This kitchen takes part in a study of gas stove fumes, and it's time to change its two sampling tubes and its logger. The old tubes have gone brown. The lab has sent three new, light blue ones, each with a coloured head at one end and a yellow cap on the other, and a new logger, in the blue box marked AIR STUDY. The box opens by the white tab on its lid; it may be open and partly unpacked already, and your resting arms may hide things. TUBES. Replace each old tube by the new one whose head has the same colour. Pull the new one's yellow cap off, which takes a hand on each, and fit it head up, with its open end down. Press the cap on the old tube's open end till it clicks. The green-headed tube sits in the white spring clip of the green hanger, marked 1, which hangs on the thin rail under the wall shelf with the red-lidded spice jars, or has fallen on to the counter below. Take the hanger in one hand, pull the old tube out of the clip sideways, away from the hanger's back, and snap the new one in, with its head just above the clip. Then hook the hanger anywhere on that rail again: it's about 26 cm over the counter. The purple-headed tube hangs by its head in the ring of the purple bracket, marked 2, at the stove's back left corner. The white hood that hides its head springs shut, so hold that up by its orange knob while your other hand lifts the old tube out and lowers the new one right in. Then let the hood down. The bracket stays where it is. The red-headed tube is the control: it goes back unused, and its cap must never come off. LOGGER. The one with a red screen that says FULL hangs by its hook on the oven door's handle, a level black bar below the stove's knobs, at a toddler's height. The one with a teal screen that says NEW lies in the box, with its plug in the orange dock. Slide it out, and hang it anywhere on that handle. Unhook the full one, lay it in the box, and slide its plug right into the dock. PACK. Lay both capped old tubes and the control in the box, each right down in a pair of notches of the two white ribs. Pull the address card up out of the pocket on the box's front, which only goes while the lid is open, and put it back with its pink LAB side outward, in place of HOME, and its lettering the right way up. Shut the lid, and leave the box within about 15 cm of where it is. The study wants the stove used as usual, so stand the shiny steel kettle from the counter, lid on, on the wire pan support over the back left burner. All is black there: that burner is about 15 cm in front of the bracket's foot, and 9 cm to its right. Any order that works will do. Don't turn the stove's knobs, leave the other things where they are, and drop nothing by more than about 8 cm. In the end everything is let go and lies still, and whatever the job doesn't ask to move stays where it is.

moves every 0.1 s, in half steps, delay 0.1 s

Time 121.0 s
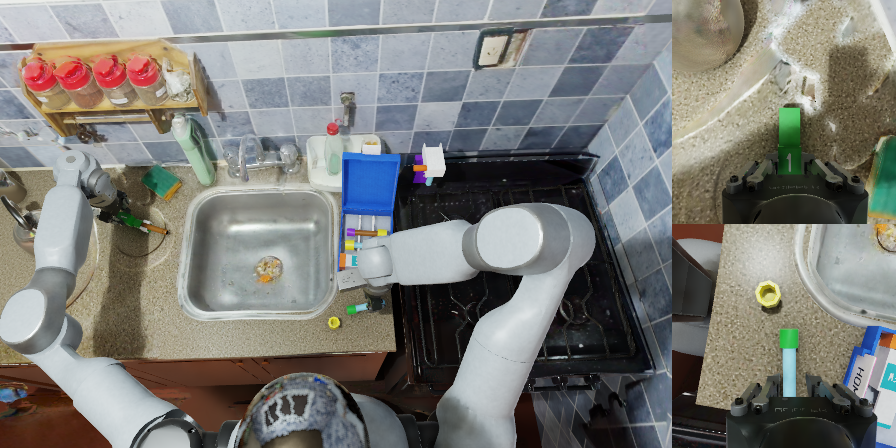C564 R513785327495600500479499598035e564635308 L341785390488599512534493594026e361700291

L500500502500500500475
L500500500500500500475
hold
R500470500
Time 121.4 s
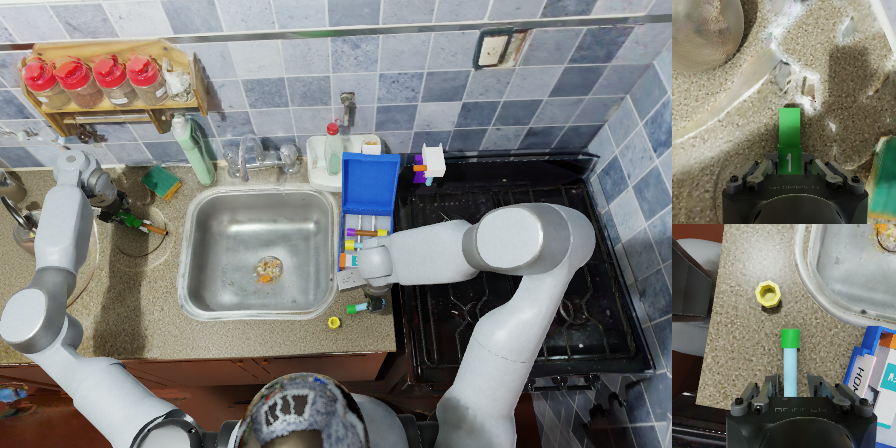C564 R513785327495600500479499598035e564634307 L341785390488599512534493594026e361700291

R500440500
R498446502
R498462504502504506500 L500470500
R498468504501506510500 L502440500
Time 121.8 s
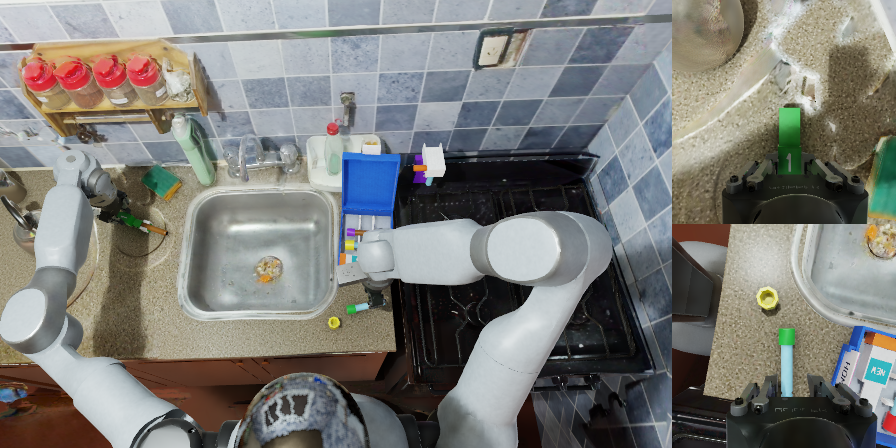C564 R512775328494600500480499598035e566630301 L341784389487599511534494594026e361700291

R498466506503506512500 L506420504
R500478502502504508500 L506444504
R500486502501506512500 L522456497510508501490
R498490506503508516500e527496480 L541454486516514503490
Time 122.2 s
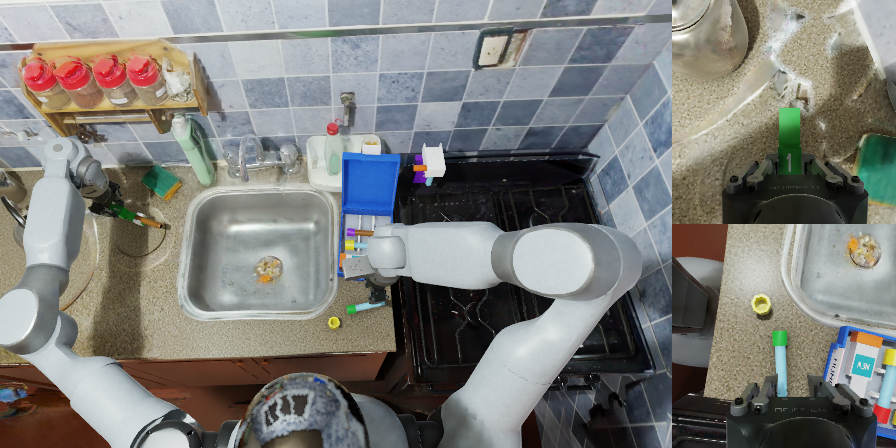C564 R512770330486599503484495599035e573628296 L342773389487598513535492593026e359697287

R500490508503510516500e527496478 L551446487518516505490
R500490508503508514500 L569456490520520505490
R497488510505510516500 L573464484524522505490e468476426
R498490508503508516500 L563474480520518505490e474474434
